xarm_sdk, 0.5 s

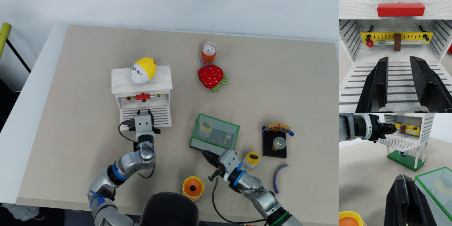R 266 -82 169, 60 78 -18, 79 -61 0, 0. L 390 121 173, 96 17 -23, 17 -99 0, 27. Camera -34 12 1058, 44 3 -90, 7 -100 1
right.set_servo_cartesian([265.8, -82.5, 169.2, -179.6, -79.6, 52.0])
right.set_gripper_position(0)
left.set_servo_cartesian([389.9, 121.2, 173.2, -179.0, -76.7, 8.9])
left.set_gripper_position(276)

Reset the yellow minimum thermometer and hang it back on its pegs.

right.set_servo_cartesian([265.6, -82.4, 169.0, -179.4, -79.6, 51.8])
left.set_servo_cartesian([433.7, 129.3, 164.5, -180.8, -77.3, 10.6])
left.set_gripper_position(285)
